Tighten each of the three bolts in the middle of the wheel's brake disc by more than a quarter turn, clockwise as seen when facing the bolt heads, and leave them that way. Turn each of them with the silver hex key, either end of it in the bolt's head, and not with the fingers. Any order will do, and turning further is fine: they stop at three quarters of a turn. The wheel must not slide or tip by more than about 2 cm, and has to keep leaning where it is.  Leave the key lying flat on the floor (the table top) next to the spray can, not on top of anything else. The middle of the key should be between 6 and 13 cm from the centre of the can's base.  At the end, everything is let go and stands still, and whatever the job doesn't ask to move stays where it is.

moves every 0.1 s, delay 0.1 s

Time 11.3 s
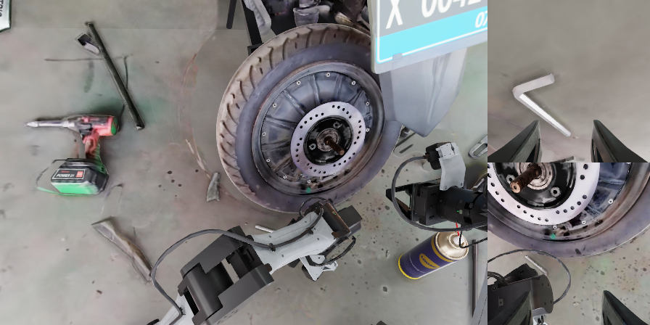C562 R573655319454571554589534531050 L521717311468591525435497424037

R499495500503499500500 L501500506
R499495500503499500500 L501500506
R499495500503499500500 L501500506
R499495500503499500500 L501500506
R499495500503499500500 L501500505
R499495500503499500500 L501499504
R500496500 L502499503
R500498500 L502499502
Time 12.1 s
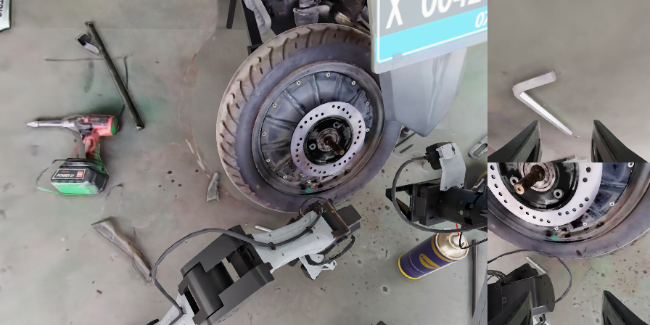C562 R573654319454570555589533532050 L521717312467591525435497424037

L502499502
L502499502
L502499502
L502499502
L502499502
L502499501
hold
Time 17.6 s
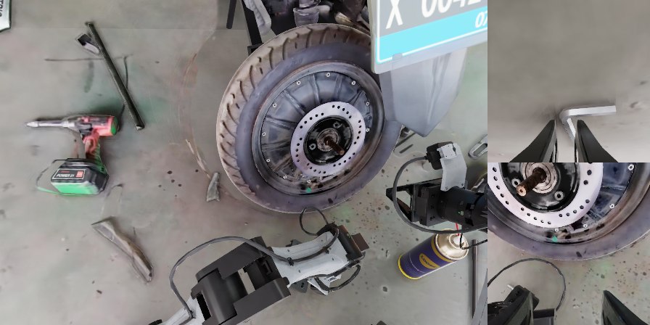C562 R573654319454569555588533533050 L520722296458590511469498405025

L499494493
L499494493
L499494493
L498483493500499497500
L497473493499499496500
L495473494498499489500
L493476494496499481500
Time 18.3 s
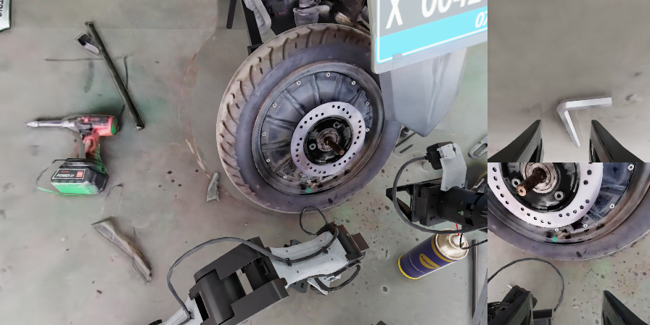C562 R573654319454569555588533533050 L520720295459590511470498405035

L487484493492499476500
L482490493489500475500
L481494490488502475500
L482495487487504474500
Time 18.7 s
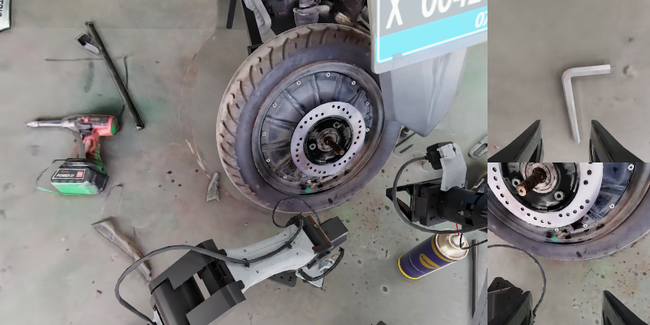C562 R573654319454569555588533533050 L516716296482598507474502404035

L484495485487505472500
L486495485487505471500
L488496484487505471500
L489496484488506470500
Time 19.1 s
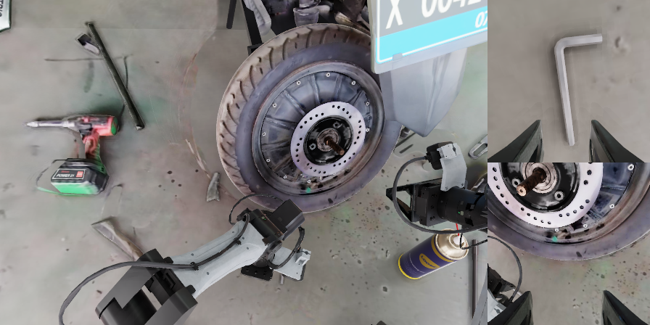C562 R573654319454569555588533533050 L509716297510599499475501403035

L491495484488506469500
L492493484489507468500
L499492484492507475500
L505492485495507483500
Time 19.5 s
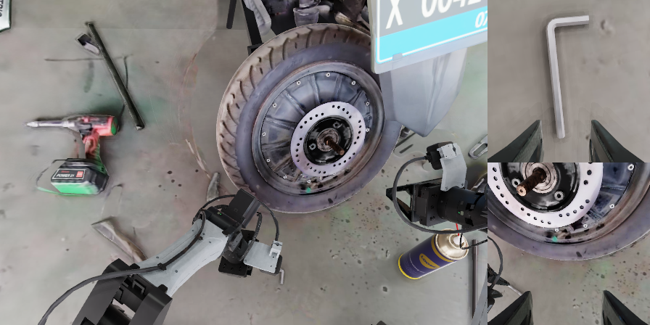C562 R573654319454569555588533533050 L503717296536593489476498403035

L509491487498506489500
L506493490499504492500
L504494491499502494500
L503495491499501495500
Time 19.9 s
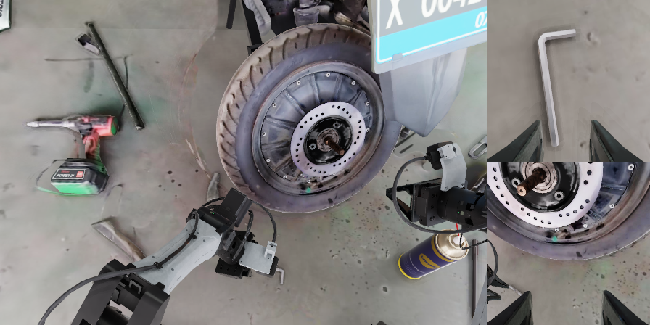C562 R573654319454569555588533533050 L504716294543589485472498404035

L502495492499501496500
L502495492499501496500
L502495492499501496500
L502495492499501496500
L502495492499501496500
L502495492499501496500
L501496494499501497500
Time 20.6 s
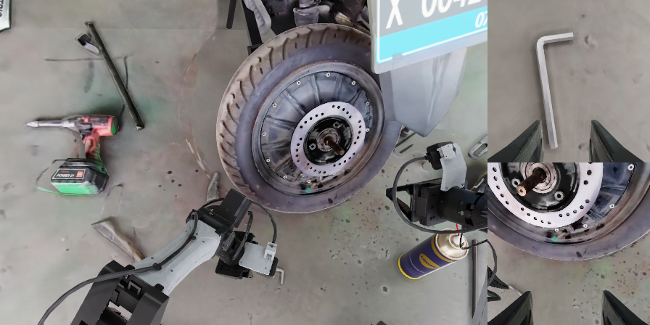C562 R573654319454569555588533533050 L505716294544588485471498404035

L501498496
L500499497
L499500497
L499500497
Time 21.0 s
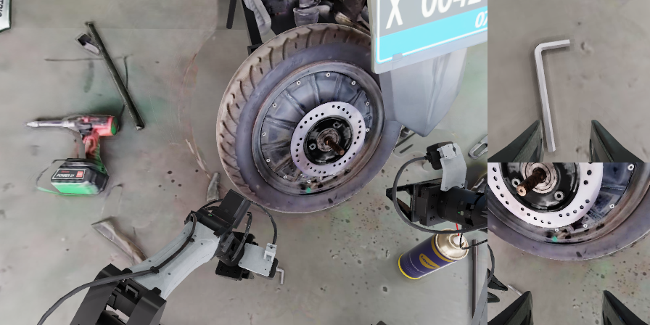C562 R573654319454569555588533533050 L505715293546587485471499404035

L499500498
L499500498
L499500498
L499500498
L499500498
L499500498
hold
L500502501500498500500
L502504503501497500500
L503505504501496500500
L504506506501494499500
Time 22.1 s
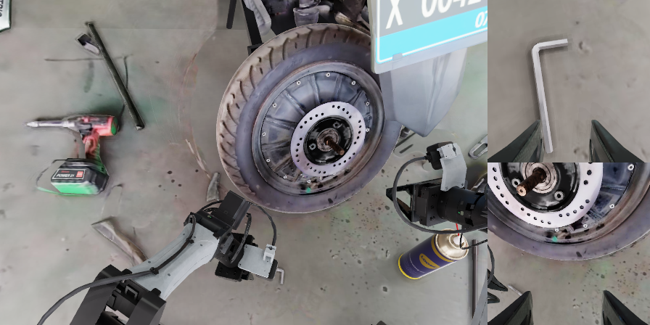C562 R573654319454569555588533533050 L505716293547587485471499404035

L504506506500494500500
L503506505499494500500
L504507506499494500500
L503509506499493501500
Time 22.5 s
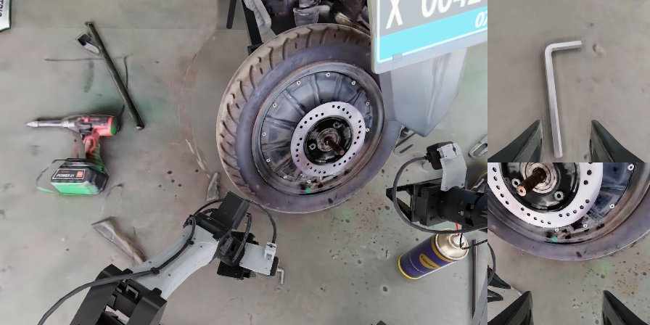C562 R573654319454569555588533533050 L506717295549586489475502403035

L503510505499493501500
L503511504498493502500
L502512504498493502500
L501512504498494503500
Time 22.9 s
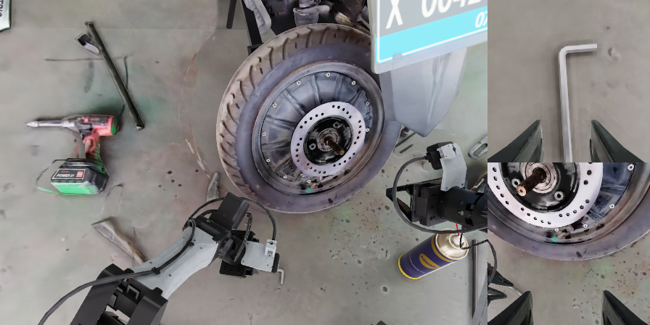C562 R573654319454569555588533533050 L508717297552585494480505402035

L499514501496495504500
L498516499496496505500
L498515499496497504500
L498514498496498504500
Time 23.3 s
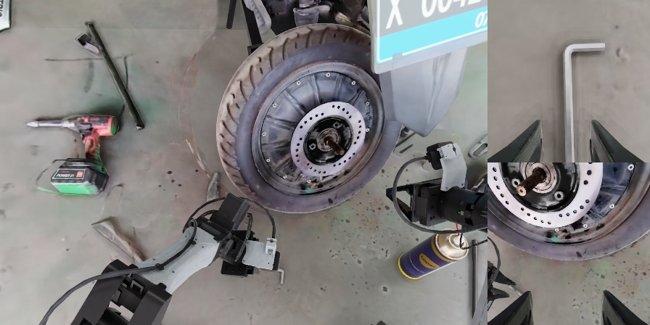C562 R573654319454569555588533533050 L508719297551586493483502401035

L498514498496498505500
L498513498496498504500
L498514498496498505500
L497515497496498505500
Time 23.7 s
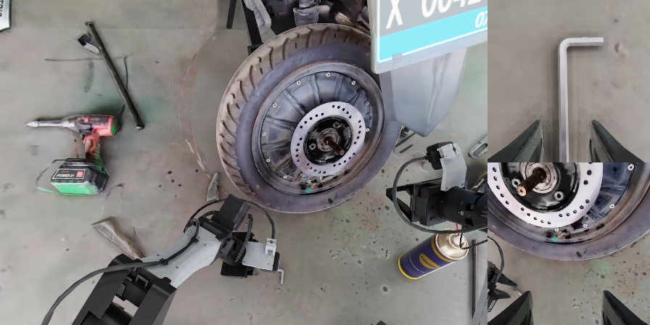C562 R573654319454569555588533533050 L507721297550586491484499401035

L498514498497499505500
L498514498497499505500
L497515498496499505500
L500500500500500500500
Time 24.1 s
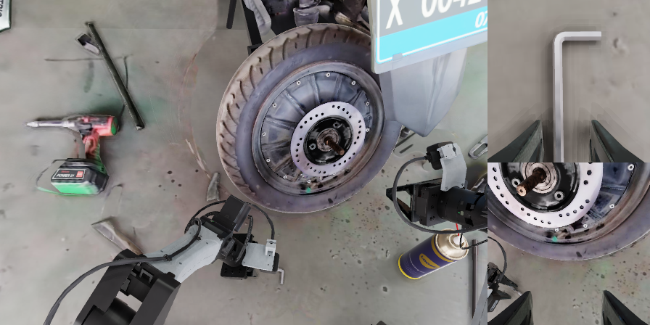C562 R573654319454569555588533533050 L507723296549587489484497401035

hold
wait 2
L501501499500500500465
L500501499500500500465
L500501500500500500488
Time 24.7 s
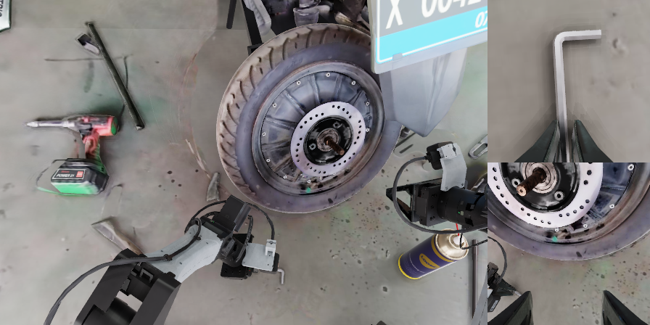C562 R573654319454569555588533533050 L507723296549586489484497401009

L500500500500500501495
L501500500500500501495
L501500501500500500495
R479505497499497502500 L501488500
R458510494498494504500 L501475498
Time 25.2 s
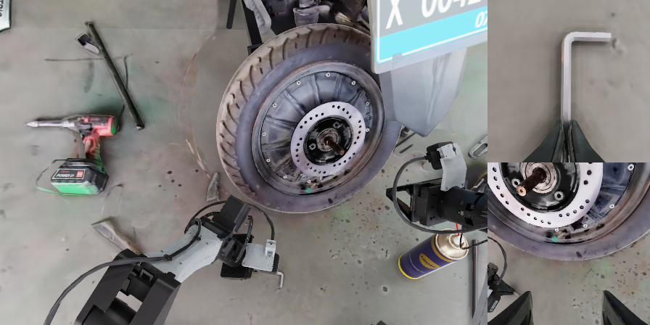C562 R573654319454569556588533533050 L507723295549587488484496401006

R441514490496492505500 L506458499504499497495
R437515488494493506500 L513446506509498493495
R443516487490493506500 L517443515516494484495
R450516487488493507500 L518445522519489477495
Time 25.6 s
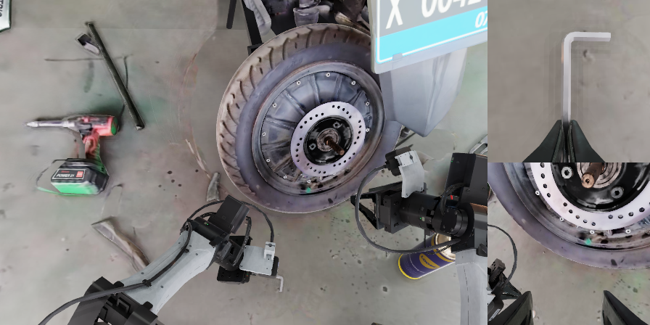C562 R554657316443566549581536546050 L506712292551586491484499401006

R463512487487489507500 L516449523520487472495
R472507486486485508500 L510456517516487472495
R479502486486480509500 L508459517514486472495
R482492489491475511500 L508459517514487471495
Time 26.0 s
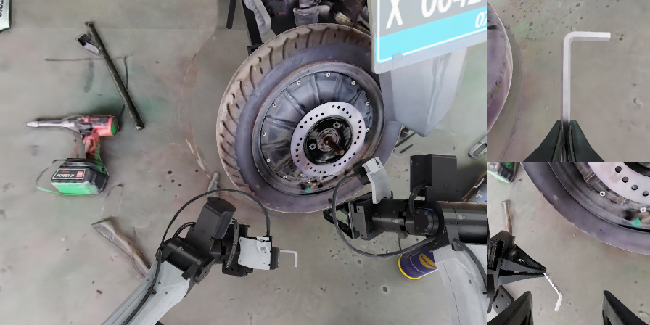C562 R542663310433569529573551546050 L512694301574563522499534406006

R482488494499476510500 L507460517513487471495
R480491499504480509500 L506462517511487471495
R479497502506487506500 L502480511502490481495
R476502502505491504500 L499497506494493492495
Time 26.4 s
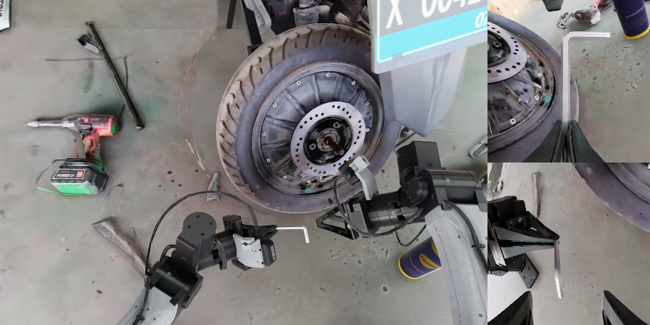C562 R538663307424564508558562553050 L516678307587526542523553419006

R482502501503495503500 L498503505493495497495
R489503496498498502500 L499499506497495498495
R494500496 L499500506498496499495
R495498496 L498500506498496499495
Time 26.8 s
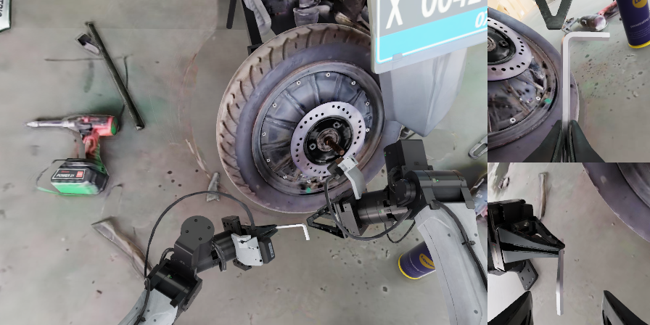C562 R534664309422562507554560559050 L515678307587525543527549417006

R495498496 L499499506499496499495
R495498497 L499499506499496499495
R495498497 L499499506499496499495
R495498497 L499499506499496499495
R495498497 L499499506499496499495
R495498497 L499500506499496500495
R496498497 L499500505499496500495
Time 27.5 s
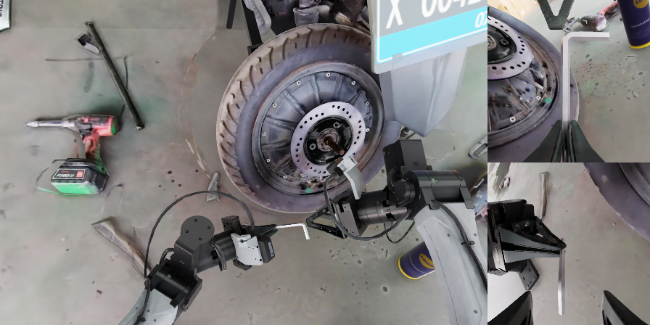C562 R533664308422562507554561559050 L515678307587525543528548417006

R497498498 L499499505499497499495
R498499499 L499499505499497499495
L499499505499497499495
L499499505499497500495
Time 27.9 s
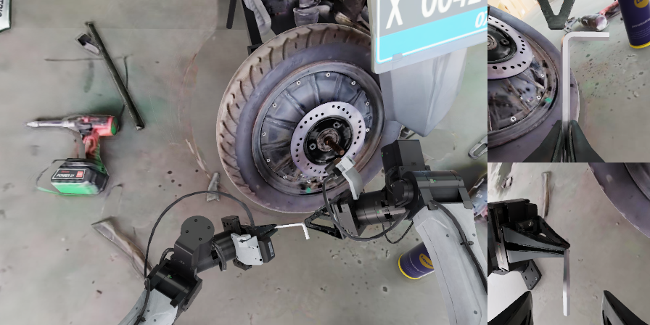C562 R533664308422562506553562558050 L515678307587525544528548417006

L499499505499497500495
L499499505499497499495
L499499505500497499495
L500499505499497499495
L500499504499497499495
L499499505499497500495
L499499505499497500495
L499498505500497499495
L499498505500497499495
L499499505500497499495
R496505498 L499498505500497499495
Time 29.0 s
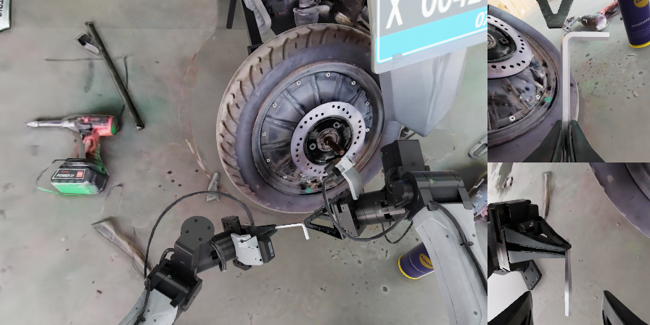C562 R532664308422562506553561559050 L515679307587525544528548417006

R492510497 L500498505499497500495
R489513495499499500500 L500498505499497500495
R489513496 L499498505500497499495
R490512498 L499497506500497499495
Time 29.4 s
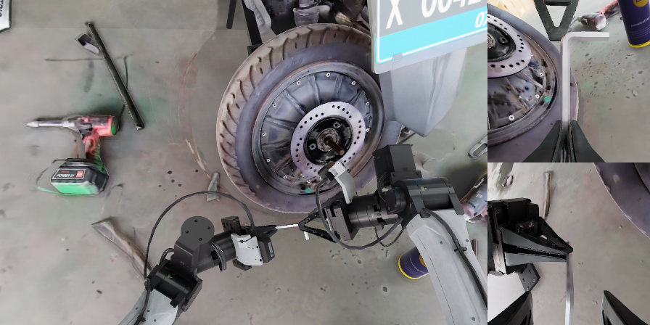C562 R529667307421561506551560561050 L515679307587525543528548417006

R490511500497502499500 L499497506500497499495
R490511501498502498500 L500498505500497499495
R491512501497502498500 L500498505500497499495
R496510500497503497500 L500498505500497499495
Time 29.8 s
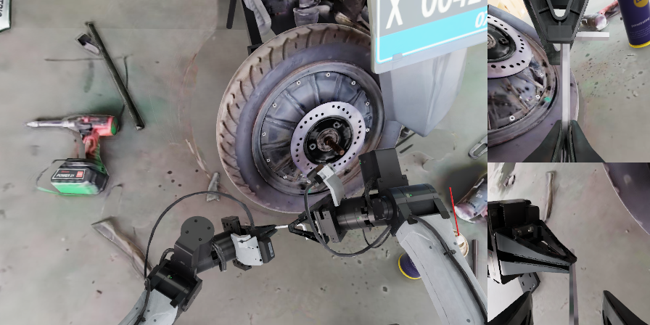C562 R525670307420560505549561562050 L515679307587525544528548417006

R500507500497503497500 L499499506499497500495
R502504501498502497460 L499499506499497500495
R503503502500502497460 L499498505499497500495
R503503502500501497472 L500498505499497500495
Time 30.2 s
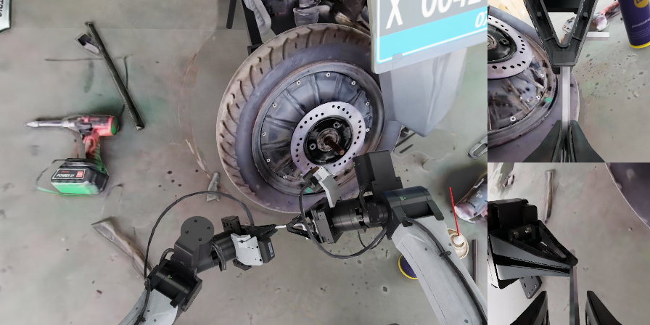C562 R524671307421561505551562560020 L515679307587524544528548417006

R501502501500501499490 L500498505499497500495
R500500500499500500496 L499499506499496500495
L499499507500496500495
L499498506500496500495
L499499506499497500527
L500498506499497499527
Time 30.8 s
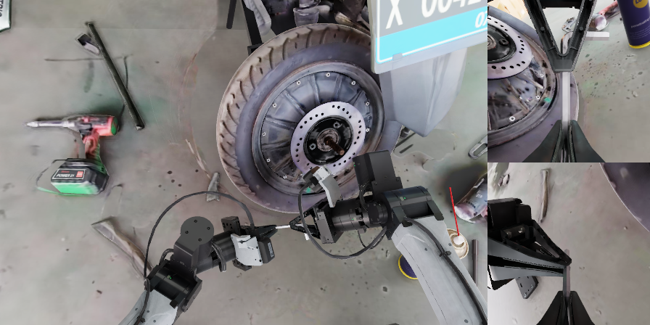C562 R524672307422562506552561560006 L515679307587525543528548417010

L500498506500497499518
L499499506499497500500
L499499506499496500500
L499499506499497500500
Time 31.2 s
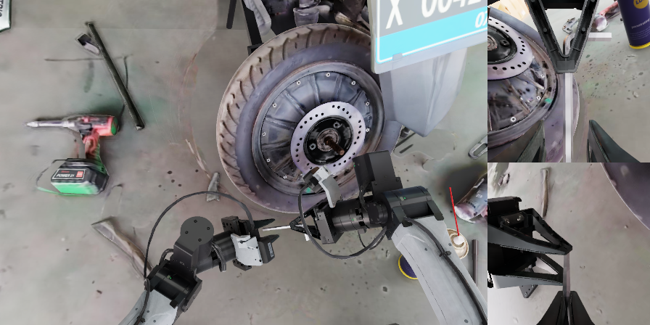C562 R524672307422562505552561559006 L515678307587524543528548417032

R515488502503499498496 L484495499499496500500
R529477502505498497496 L470491491499497500500
R530476511517494492496 L473486495506498495500
R523483517528488487496 L484487502512501492500
R522490517532484480496 L509500521518503487500
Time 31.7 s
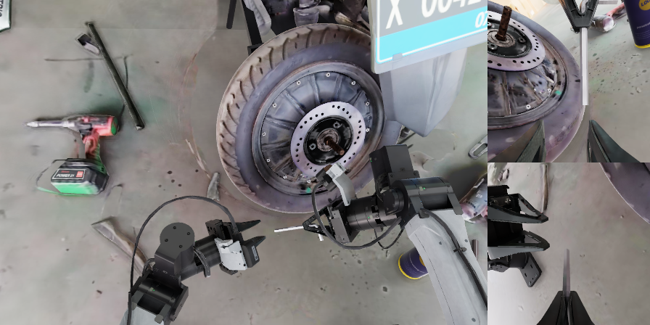C562 R530666306424565504553558561006 L507674305586519548533551421032

R527493517533484475496 L527510537522503482500
R529493518535484473496 L523527530505502490500
R531492517535484471496 L511537516488500498500
R532489516536484471496 L501508505494498498500
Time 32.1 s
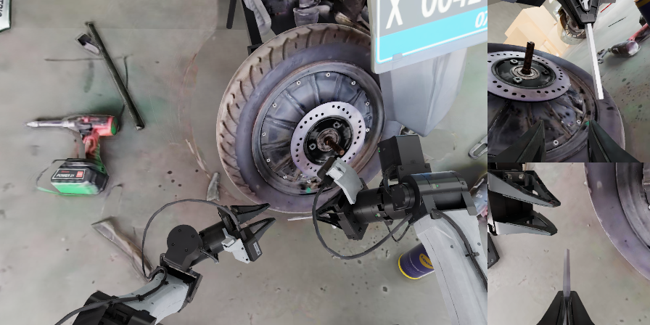C562 R536664310436576515551527582006 L513675314589494545538565433032

R532486517537483470496 L501499504497498498500
R532485517537483470496 L501502505496498499500
R532485517536483469496 L501502505497498499500
R531485516535483469496 L500501505498498498500
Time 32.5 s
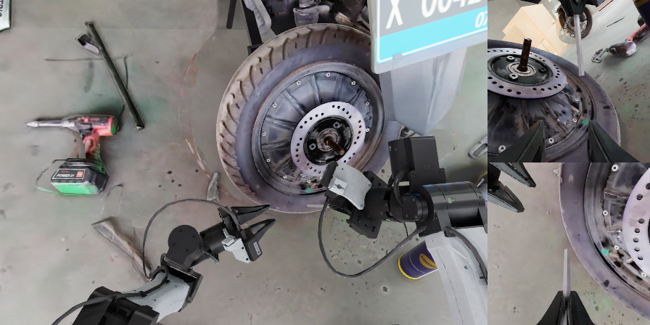C562 R544661314453581534538485591006 L513676314589494545538564433032

R531486514534484469496 L500501505497498498500
R532491512532484469496 L500502505497498499500
R533495511530485468496 L500503505496498499500
R531497512527487469496 L500503505497498499500
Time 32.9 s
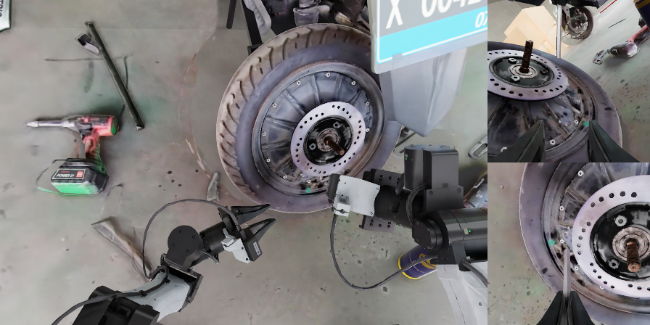C562 R550654319464574557514443581006 L513675314589493545538564433032

R531497513525488470496 L500503505497498499500
R525502515516491476496 L500503505496498499500
R518506516508494481496 L500503505496498499500
R510510520499497487496 L500503505497498499500
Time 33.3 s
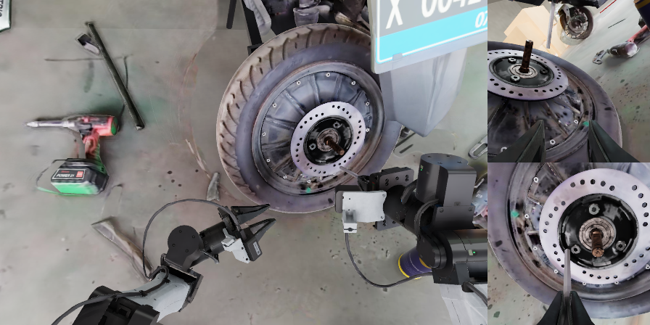C562 R555651324471564571489424564005 L513675314589494545538564433032

R507513523493500491496 L500503505497498499500
R507505517496502494496 L500503505497498499500
R508496510501502495496 L500503505497498499500
R507489504504502496496 L500503505497498499500
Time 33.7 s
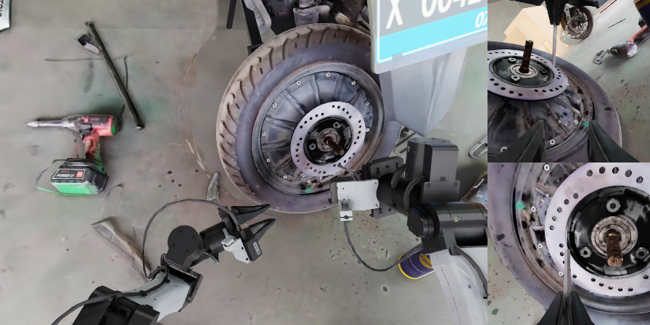C562 R556658329474572564483431570005 L513675314589494545538564433032

R507489503504502496496 L500503505497498499500
R507490503504502496496 L500503505497498499500
R507492503503502496496 L500502505497498499500
R507491503503502496496 L500500504
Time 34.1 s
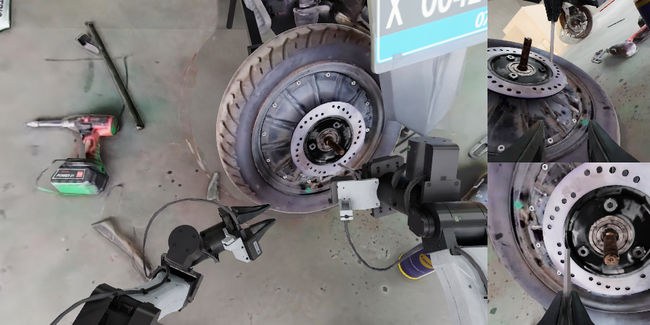C562 R556657329474571565483430570006 L513676314589494545538562432032

R507491503504502496496 L500499503
R507492503504502496496 L500499503
R507493503503502496496 L501499502
R507492503503502496496 L501499502
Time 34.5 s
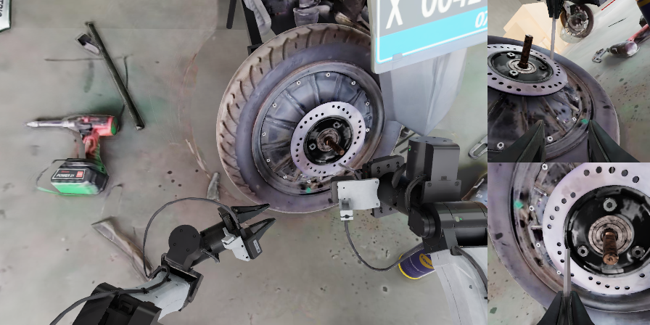C562 R556657329474571565483430570006 L513676315589494546539561431032

R507492503503502496496 L500499502
R507492503503502496496 L500499503
R507493503503502496496 L500499503
R507493503503502496496 L500499502
R505494503503502497496 L500499503
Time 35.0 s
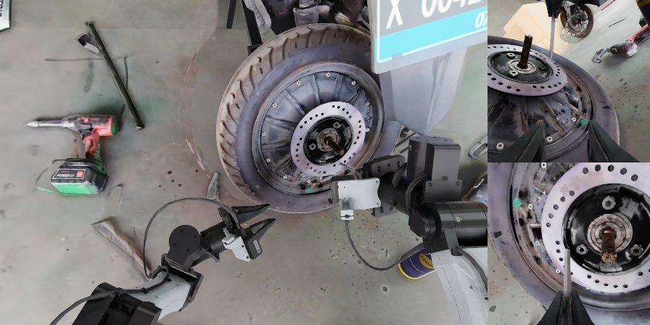C562 R556656329475571565482430569006 L513676315589494545539561431032

R505494502503501498496 L500499503
R504495502503501498496 L500499503
R504495502503501498496 L500499503
R504495502503501498496 L500499502
R504495502503501498496 L500499502
R504495502503501498496 L500499503
R504495502503501498496 L500499503
R504495502503501498496 L500499502
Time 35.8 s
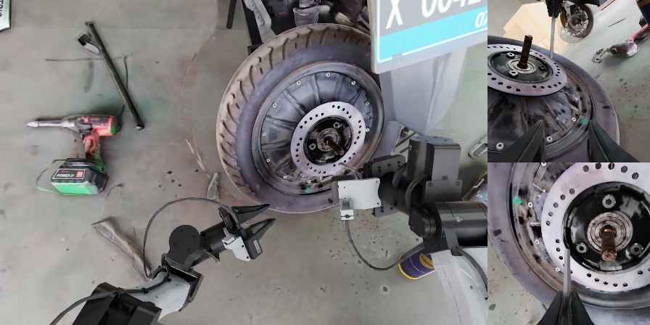C562 R557656329475571566482430569006 L513676315589494545539561431032

R504495501 L500499502
R503496501 L500499502
R502497500 L500499502
R502497500 L500499502
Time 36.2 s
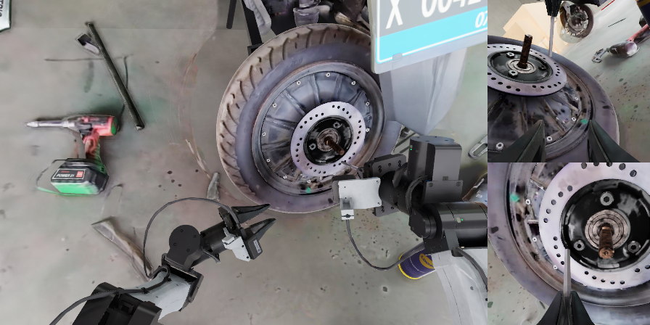C562 R557656330476571567481429568006 L514676315589494545539561431032

R502497500 L500499502
R501498503500501500496 L500499502
R500498506498501499496 L500499502
R499498509497501499496 L500499502
R499501510496502499496
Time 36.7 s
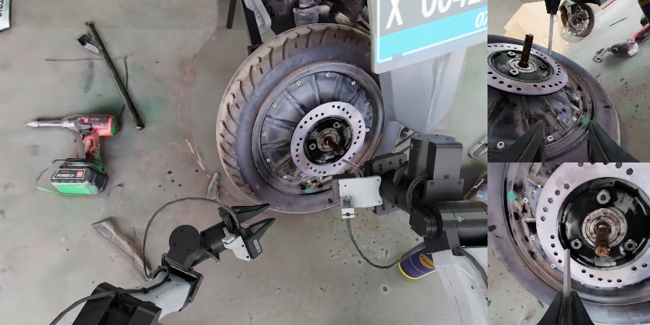C562 R557655331477571567481429568006 L513676315589494546540561431032

R498504509496501500496
R498503509496502500496
R497503509495502500496
R497503509495502500496
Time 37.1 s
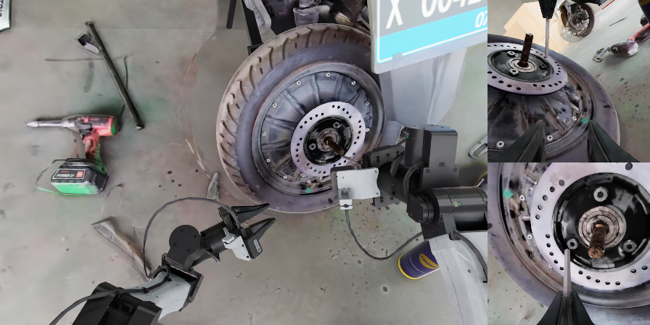C562 R557655334478573565480432570006 L513677315589495546540561431032

R497503509495502500496 L500498501
R497503509495502501496 L500498501
R497502506497502501496 L500498501
R498502503497502501496 L500498501
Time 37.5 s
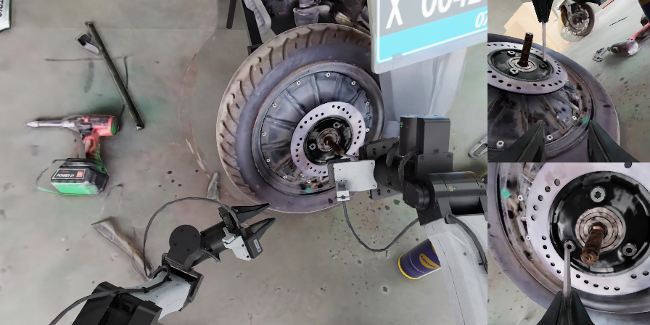C562 R557655336479575562480434573006 L513677315588495546540561431032

R498502501498502501496 L500498501
R499502502 L500498501
R499503502 L501498501
R499502502 L500498501
